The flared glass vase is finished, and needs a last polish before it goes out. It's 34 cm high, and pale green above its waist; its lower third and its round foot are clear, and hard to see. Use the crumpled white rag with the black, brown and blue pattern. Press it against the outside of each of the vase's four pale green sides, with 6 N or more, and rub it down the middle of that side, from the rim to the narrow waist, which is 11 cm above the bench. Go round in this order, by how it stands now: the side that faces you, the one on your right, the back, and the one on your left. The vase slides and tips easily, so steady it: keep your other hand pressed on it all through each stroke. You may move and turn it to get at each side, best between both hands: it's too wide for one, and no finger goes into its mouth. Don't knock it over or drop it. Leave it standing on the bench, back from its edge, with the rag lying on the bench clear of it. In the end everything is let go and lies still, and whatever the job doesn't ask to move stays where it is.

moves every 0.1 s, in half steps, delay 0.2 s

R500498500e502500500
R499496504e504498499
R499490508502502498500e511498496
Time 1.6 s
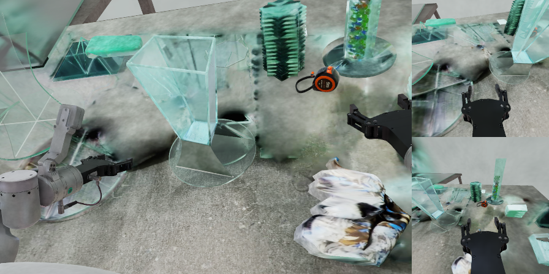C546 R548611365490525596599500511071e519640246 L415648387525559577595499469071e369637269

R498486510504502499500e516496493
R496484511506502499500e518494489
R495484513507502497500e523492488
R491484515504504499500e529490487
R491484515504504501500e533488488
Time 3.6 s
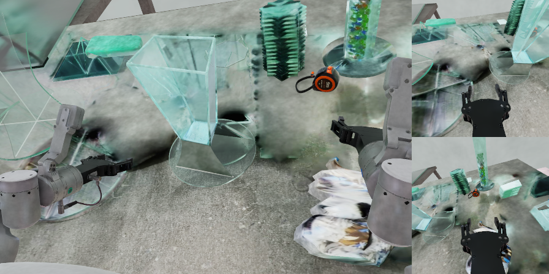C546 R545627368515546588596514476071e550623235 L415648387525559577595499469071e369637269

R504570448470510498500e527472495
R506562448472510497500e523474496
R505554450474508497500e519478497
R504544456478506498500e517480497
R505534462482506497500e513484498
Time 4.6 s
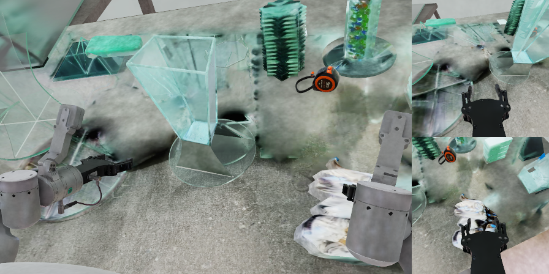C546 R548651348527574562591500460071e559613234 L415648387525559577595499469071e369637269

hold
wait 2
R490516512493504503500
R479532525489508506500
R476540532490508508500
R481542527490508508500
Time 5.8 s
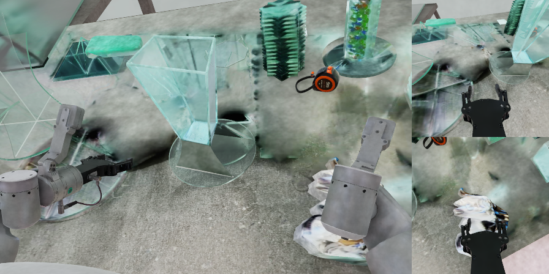C546 R543663352526582551588500453071e554621245 L415648387525559577595499469071e369637269

R498524500498502502500
R497522495
R497526495e506494503
R497528493e508492501
R499530492494498501500
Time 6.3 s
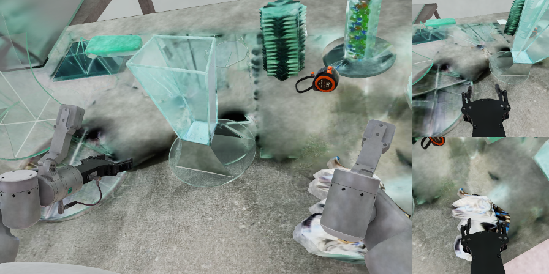C546 R543666354527581551588501452071e554621246 L415648387525559577595499469071e369637269

R500532490494500501500
R500528490494500499460
R498524489494500499460
R498524487494500501460
R496524487494500501460
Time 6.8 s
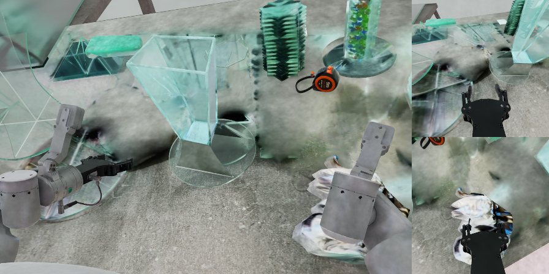C546 R544667354527581552588501452064e555620246 L415648387525559577595499469071e369637269

R496524487494500501460
R496524487494498501490
R496524487494498501490
R496524487494500501490
R496524487493500503490
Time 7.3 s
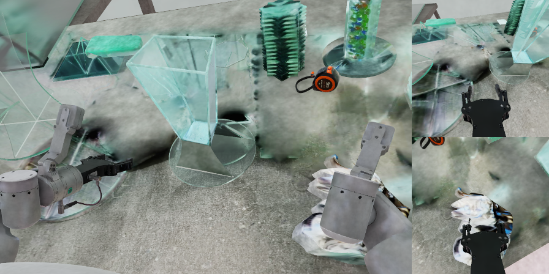C546 R544667354527581552588501452064e556620246 L415648387525559577595499469071e369637269

R496524487493500503490
R496524487494500501490
R496524487494500501490
R496524487494500501490
R494518491494488501490
R491514494496476499490
R490508498496460497490
R489504502497450495490
R493502503499446494490
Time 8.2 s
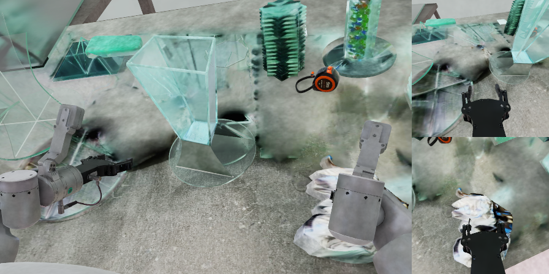C546 R543667355521581555593500463064e559616245 L415648387525559577595499469071e369637269

R495504503499446494460
R499508504499446492462
R501506508501444492471
R500504510501446492471
R502502511501446492471
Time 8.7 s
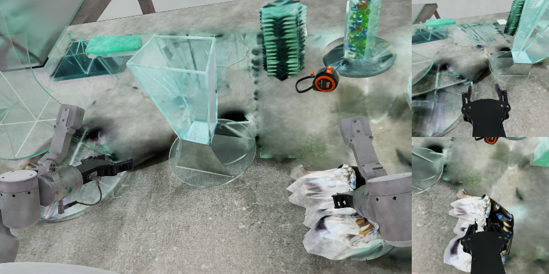C546 R539666359494579561599496514030e569600244 L415648387525559577595499469071e369637269

R501502514503446494490
R503502517503446494490
R501506516503446492490
R501508518505448493490
R501512518503454494490
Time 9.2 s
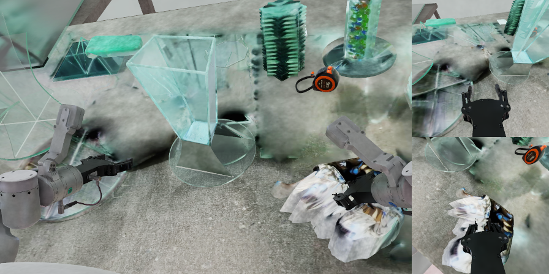C546 R537666362467578554578490562030e573593250 L415648387525559577595499469071e369637269

R501516516501458496490
R502516513501470496490
R502518509501480496490
R504518501499490496490
R505518497
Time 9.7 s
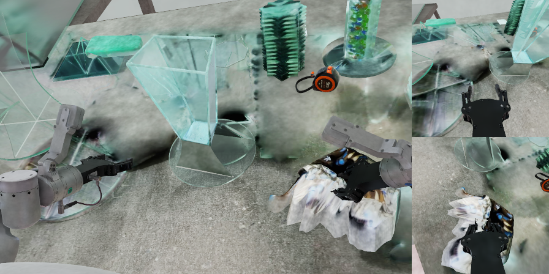C546 R535666366451577542549485586030e571596259 L415648387525559577595499469071e369637269

R505520493
R505520493
R505518493
R505518493
R505520493
R505520493
R505520493
R506518491
R506518491
R506520491
R506520491
R506520491496500497540
R506518491496500497540
R506520491496500497536
